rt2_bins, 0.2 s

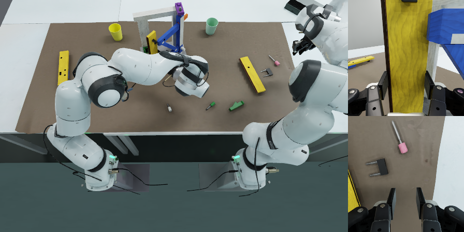R 505 -655 185, 10 0 -100, 8 -100 0, 31. L 498 105 184, 67 75 0, 75 -67 1, 57. Camera -226 3 1034, 40 0 -92, -1 -100 0

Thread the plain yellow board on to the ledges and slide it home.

0 128 128 128 128 128 128 163 128 128 128 128 128 128 206
